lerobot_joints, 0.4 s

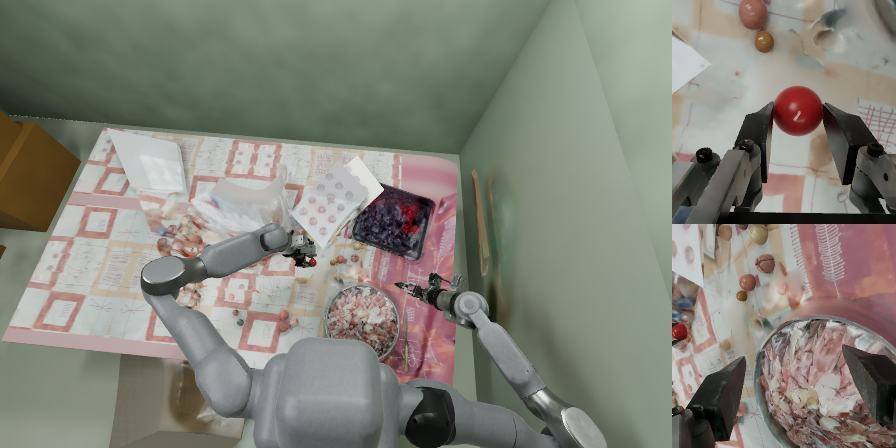R joints -103 10 51 119 137 -36 24, 369 -236 226, 33 54 -77, -17 -77 -61, 68. L joints -21 -43 79 -93 -45 29 37, 462 119 139, 5 -40 -91, -99 -14 1, 33. Camera 64 6 1435, 41 2 -91, 10 -100 2
{"right_j1.pos": -103.0, "right_j2.pos": 10.3, "right_j3.pos": 50.9, "right_j4.pos": 119.2, "right_j5.pos": 136.9, "right_j6.pos": -36.3, "right_j7.pos": 24.3, "right_grip.pos": 78, "left_j1.pos": -21.3, "left_j2.pos": -43.3, "left_j3.pos": 78.8, "left_j4.pos": -93.2, "left_j5.pos": -44.7, "left_j6.pos": 28.9, "left_j7.pos": 36.6, "left_grip.pos": 37}

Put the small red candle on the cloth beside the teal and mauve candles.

{"right_j1.pos": -103.0, "right_j2.pos": 10.3, "right_j3.pos": 50.9, "right_j4.pos": 119.2, "right_j5.pos": 136.9, "right_j6.pos": -36.3, "right_j7.pos": 24.3, "right_grip.pos": 77, "left_j1.pos": -20.7, "left_j2.pos": -35.1, "left_j3.pos": 80.7, "left_j4.pos": -99.4, "left_j5.pos": -42.7, "left_j6.pos": 27.3, "left_j7.pos": 34.4, "left_grip.pos": 0}
